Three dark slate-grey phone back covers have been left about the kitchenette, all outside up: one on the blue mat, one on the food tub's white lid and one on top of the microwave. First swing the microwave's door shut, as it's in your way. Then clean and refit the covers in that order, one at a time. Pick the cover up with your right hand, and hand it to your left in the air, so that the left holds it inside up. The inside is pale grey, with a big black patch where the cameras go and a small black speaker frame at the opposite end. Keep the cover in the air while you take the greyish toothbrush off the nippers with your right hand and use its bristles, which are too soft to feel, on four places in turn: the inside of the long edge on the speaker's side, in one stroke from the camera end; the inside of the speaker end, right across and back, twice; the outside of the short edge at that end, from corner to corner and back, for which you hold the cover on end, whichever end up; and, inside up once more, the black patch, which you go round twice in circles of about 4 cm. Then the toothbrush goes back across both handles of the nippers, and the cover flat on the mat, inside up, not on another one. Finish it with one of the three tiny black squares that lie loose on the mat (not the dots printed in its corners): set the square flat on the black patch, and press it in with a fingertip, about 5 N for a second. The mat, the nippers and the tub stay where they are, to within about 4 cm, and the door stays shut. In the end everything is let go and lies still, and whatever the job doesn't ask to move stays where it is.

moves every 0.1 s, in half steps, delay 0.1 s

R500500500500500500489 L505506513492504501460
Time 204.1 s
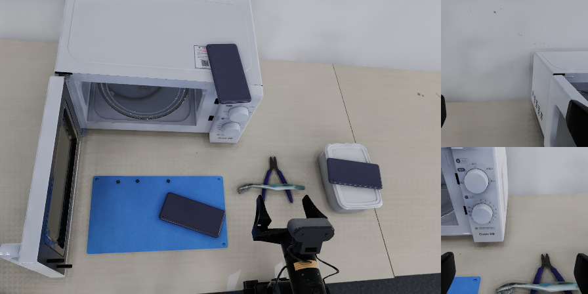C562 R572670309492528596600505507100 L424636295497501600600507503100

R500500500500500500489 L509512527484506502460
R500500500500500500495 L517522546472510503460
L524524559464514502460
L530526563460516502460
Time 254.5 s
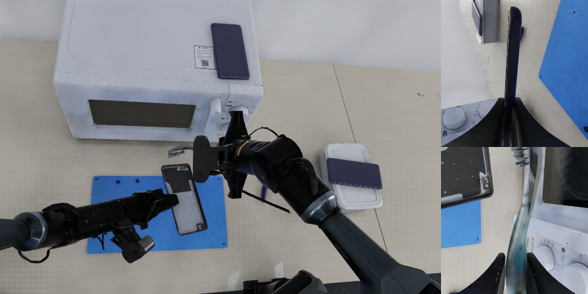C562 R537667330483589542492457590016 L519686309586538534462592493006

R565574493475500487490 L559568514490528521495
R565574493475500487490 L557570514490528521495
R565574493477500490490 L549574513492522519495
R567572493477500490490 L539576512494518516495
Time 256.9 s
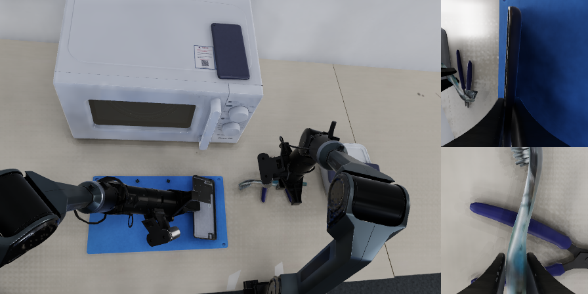C562 R586713332500600495490505599016 L533710313583555511445584498006

R505524490
R503526488
R501528486
R502526484
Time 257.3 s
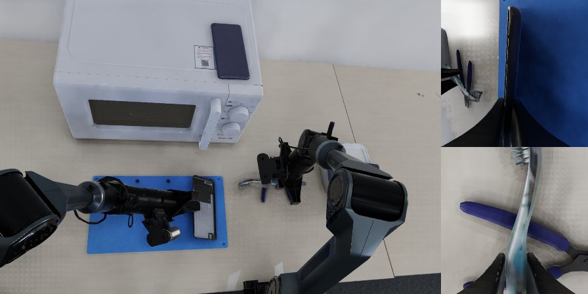C562 R587715333500600496490504599016 L533710313583555511445584498006

R502520484
R502516484
R501514486
R502514484
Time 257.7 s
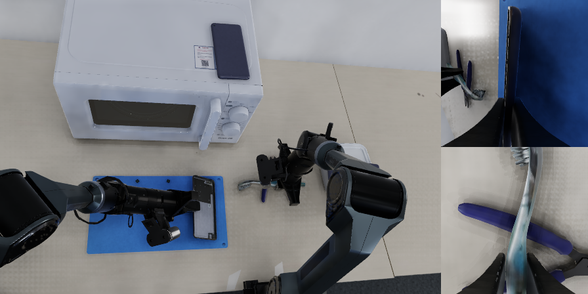C562 R587716333501600496490504599016 L533710313583555511445584498006

R501512488
R501506492
R501504494
R500504496
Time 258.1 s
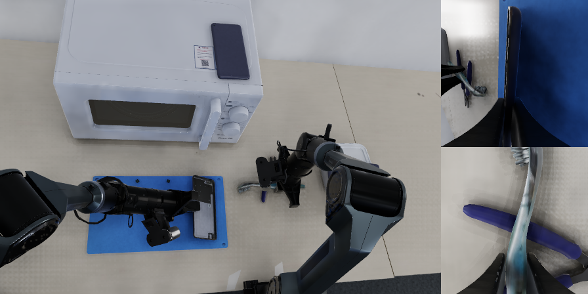C562 R587717332501600495489506599016 L533710313583555511445584498006

R500504496
R500504496
R500504496
R500504496
R500502496
R500502496
R500502496
R500502496
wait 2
R500502496
hold
R500502498498500500516 L500500500500500500537
R500502498498500500516 L500500500500500500537
R500502498498500500512 L502496500502500498526
R497496506 L502494500502500498507
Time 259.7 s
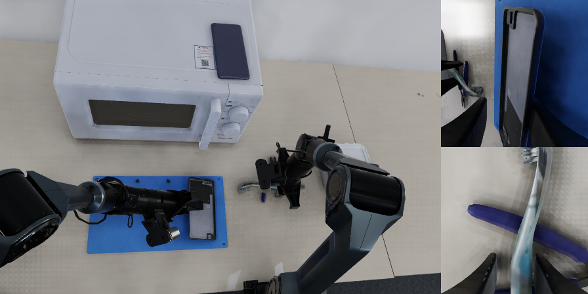C562 R587718331501600493488507599030 L533711312582556511444583498037

R497496506 L502494500
R497496506 L502494500
R497496506 L502494500
R497494506 L498494500
R497492506 L496494500
R495476508 L482494498
R495460508 L470492497
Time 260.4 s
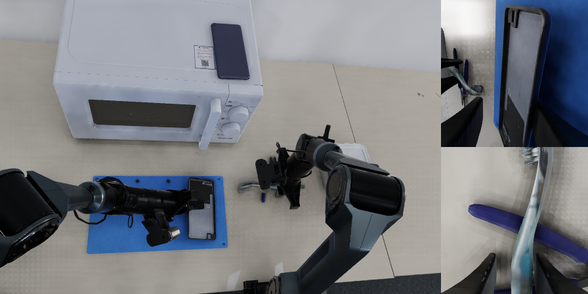C562 R587718331501600493488507599031 L533711313583555511445583497041

R481438504502506502500 L450478493
R467422507504510502500 L436466494496498500500
R445424504504514504500 L438446478490496495500
R427434505504516504500 L448430462483494490500
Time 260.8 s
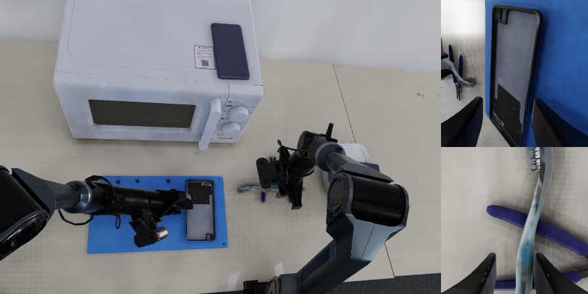C562 R586713328501600491488510599031 L526711312582557512443582496041

R416448499504516504500 L463426444474488481500
R408458497504516504500 L473430433466486476500
R406468490506516505500 L477436425460484476500
R405474482508518505500 L479436426458480476500
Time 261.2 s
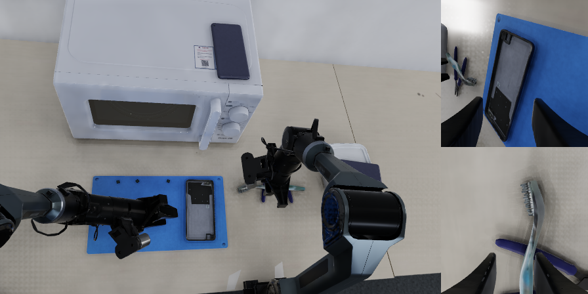C562 R574707327502599490493510599031 L516704303583556509447582479041

R406478476507518509500 L479438428458478474500
R406478476509520511500 L481440426458480474500
R405476482511520513500 L484444438464482476500
R403472484513520513500 L489448449470486479500
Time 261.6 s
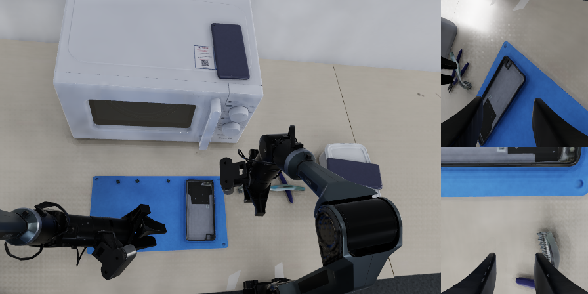C562 R561706320501599489499511599031 L510699291586551507458578453041

R401470488513518511500 L497456470482492482500
R401470490511516509500 L506464484491496485500
R400472494512514505500 L509468493499500488500
R398470500512512503500 L509470495501500490500
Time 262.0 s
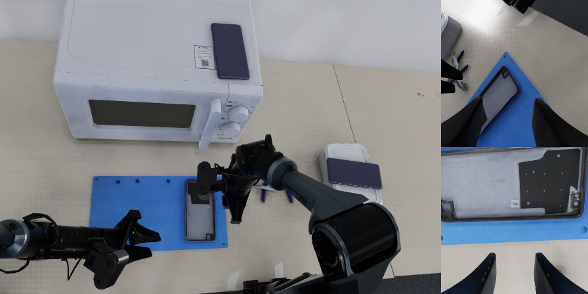C562 R547705316499600492504508600031 L508696286588548507464574443041

R395470507514512501500 L509472495501502490500
R396474510514510499500 L509474493501502490500
R400478514512512501500 L507478495501502492500
R402480516512514501500 L505486494
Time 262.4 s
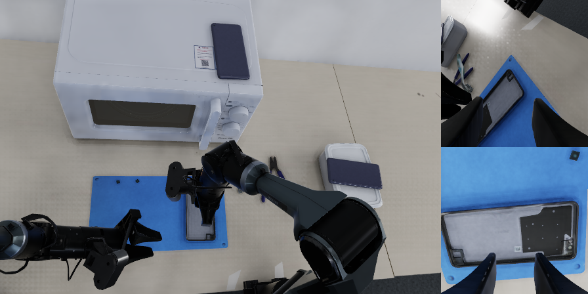C562 R532703315501600498508502600031 L509694286589545508466575444041

R407484529510518503500 L502494498
R416486536506518503500
R439484530504516504500
R455486532501516506500
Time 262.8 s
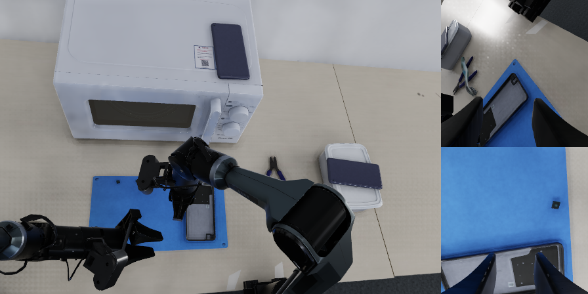C562 R520704319503600502514498599031 L510692286590544507468576444041

R464486535501514506500
R466486537499514508500
R468484533499514508500
R475482526499512508500
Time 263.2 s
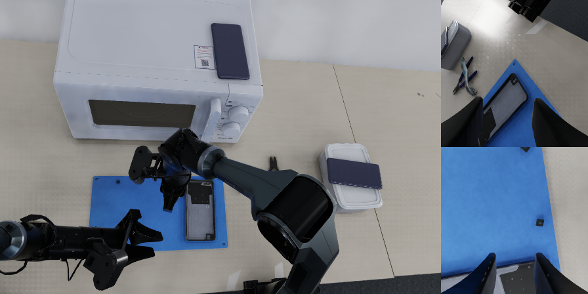C562 R516706324504600501518498598031 L510692286590544507467576444041

R478482520499512508500
R478482518499512510500
R478480520499512510500
R478480522499510510500
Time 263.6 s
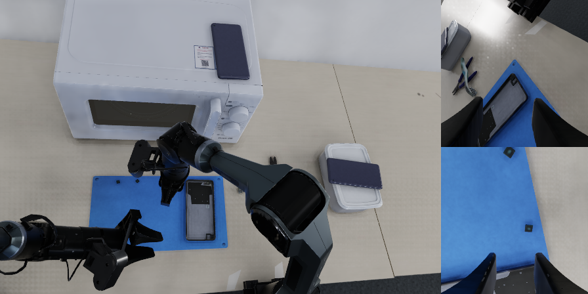C562 R515707327504600500521499598031 L510692286590544507467576444041

R478480522499510510500
R480480518501510510500
R481478512501508508500
R481476508501506508500
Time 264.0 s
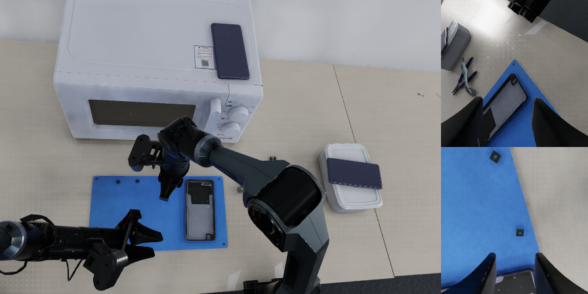C562 R515708329503600499524500597031 L510692286590544507467576444041

R479476508501506508500
R479474506501504508500
R481474506501504508500
R485480505501504506500
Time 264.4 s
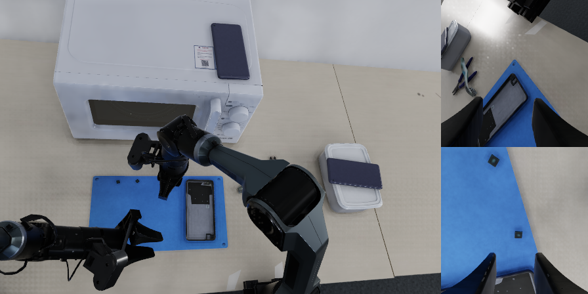C562 R514707330502600499525500597031 L510692286590544507467576444041

R490484503
R494488501
R496492502
R498496500
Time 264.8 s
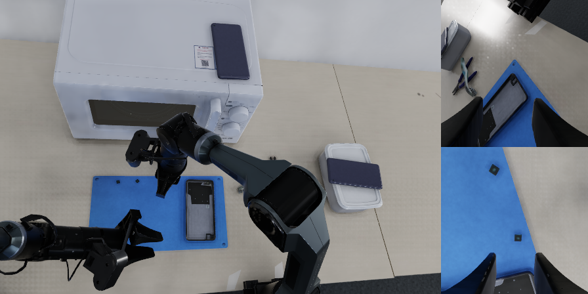C562 R513705330500600500526500597031 L510692286590544507467576444041

hold
hold
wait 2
R500502500502510502490
R502504502504518502490
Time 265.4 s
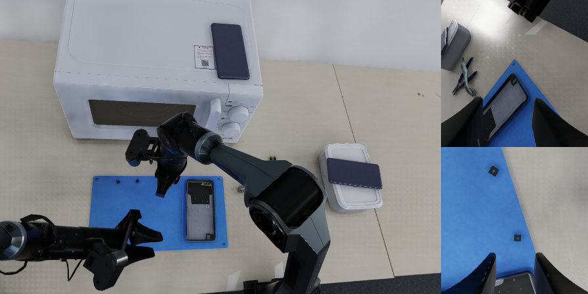C562 R512705330500600500527500596028 L510692286590544507467576444041

R502506502508530505495
R502512500510538505500
R502514502511544507500
R502514504513546507500
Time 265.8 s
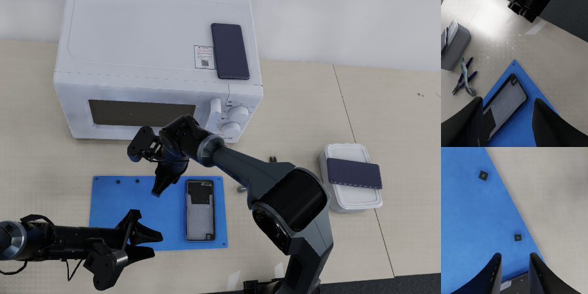C562 R513705330498600502544499590022 L510692286590544507467576444041

R501512506514546505500
R501512506514546505500
R501512506514546505500
R502512504513546507500
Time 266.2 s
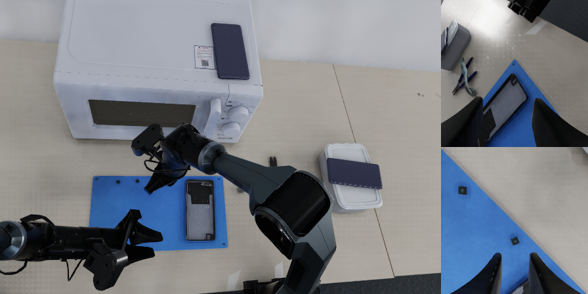C562 R513707331497599510568495574022 L510692286590544507467576444041

R502512504513546507500
R502512504513546507500
R502512504514546505500
R502510504514546505500
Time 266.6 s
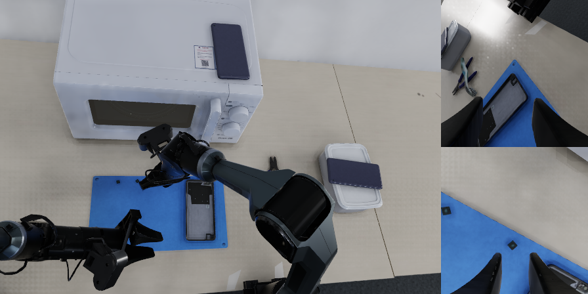C562 R513708331497599516584494554022 L510692286590544507467576444041

R502510504513546507500
R502512504513544507500
R502512502513544507500
R502514502514544505500
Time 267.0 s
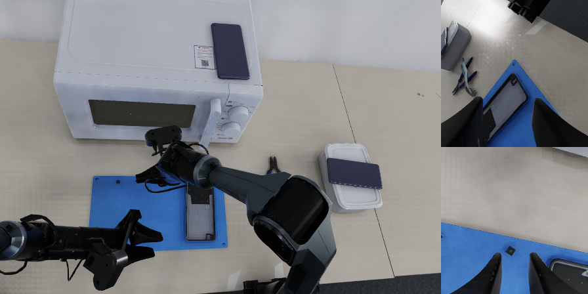C562 R514709332500597524597494524022 L510692286590544507467576444041

R502516500514544505500
R504518500512544505500
R506520501510544505500
R508522499510544503500
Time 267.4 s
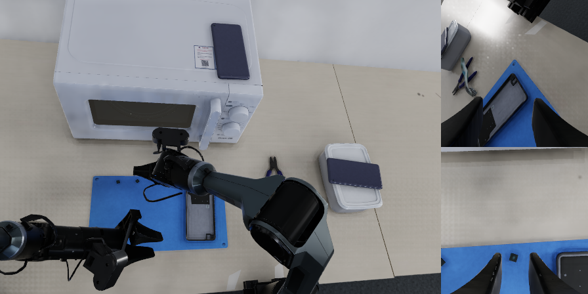C562 R513709332503595531600498497022 L510692286590544507467576444041

R508528499508540501500
R508534499508534501500
R508528499504520498500
R506524499502508496500
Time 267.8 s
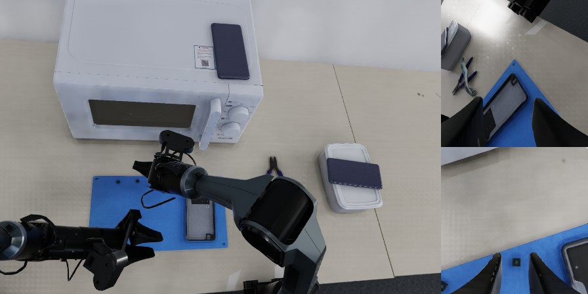C562 R513712332507594534597502475022 L510692286590544507467576444041

R504526498
R504528498500498496500
R504526498
R502526498
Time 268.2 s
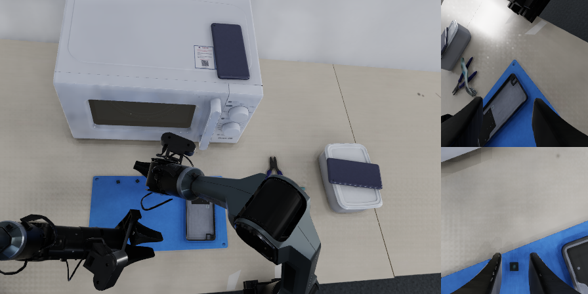C562 R514714333510593535595501469022 L510692286590544507467576444041

R502528496
R504526496
R505520494
R505516494500496496500
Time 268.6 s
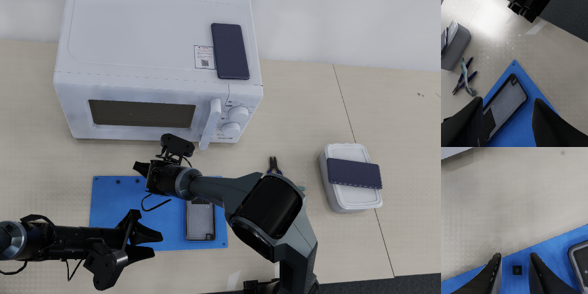C562 R513716333509593536595502469022 L510692286590544507467576444041

R505514494500496496500
R505514494498496496500
R507516495498494496500
R505512494498496496500
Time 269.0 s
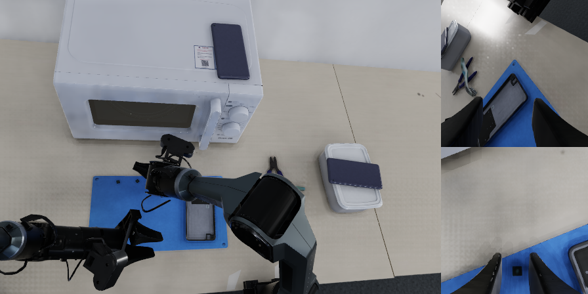C562 R514717333510593536595502468022 L510692286590544507467576444041

R502508496
hold
hold
hold
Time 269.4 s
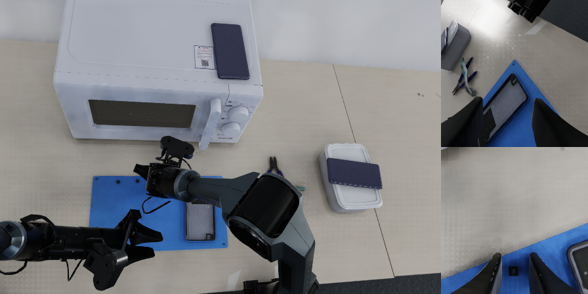C562 R514718332510593536595501470022 L510692286590544507467576444041

R500502500500500500495
R500502500500500500495
R498500500500500500492
R498500500500498500492
R498500502500498500494
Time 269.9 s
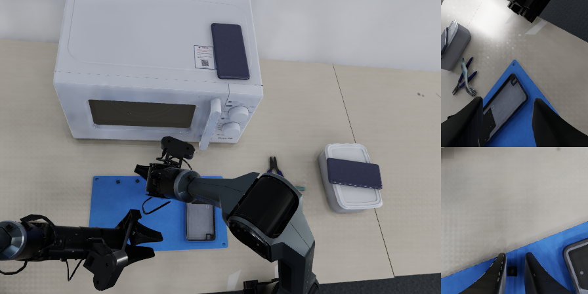C562 R515718332512593535595499469013 L510692286590544507467576444041

R494500501500500502495
R494500501500498504495
R492500503500498504495
R492500503500498504495
